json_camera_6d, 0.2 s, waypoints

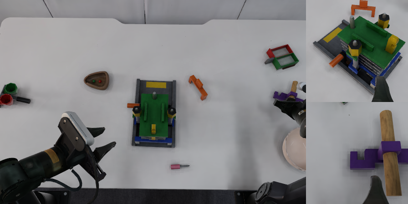R 486 8 847, 26 -29 92, 92 36 -15, 46. L -119 91 615, 63 -24 74, 64 70 -31, 40. Camera 858, 0 -38 -92
{"right": {"position": [0.486, 0.008, 0.847], "rotation": [0.290, -0.886, -0.362, 0.920, 0.363, -0.150], "gripper": 0.046}, "left": {"position": [-0.119, 0.091, 0.615], "rotation": [0.443, -0.667, -0.599, 0.637, 0.705, -0.313], "gripper": 0.040}}

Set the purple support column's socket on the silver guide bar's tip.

{"right": {"position": [0.492, -0.005, 0.851], "rotation": [0.277, -0.874, -0.400, 0.919, 0.363, -0.155], "gripper": 0.046}, "left": {"position": [-0.120, 0.090, 0.616], "rotation": [0.454, -0.667, -0.591, 0.631, 0.709, -0.315], "gripper": 0.040}}
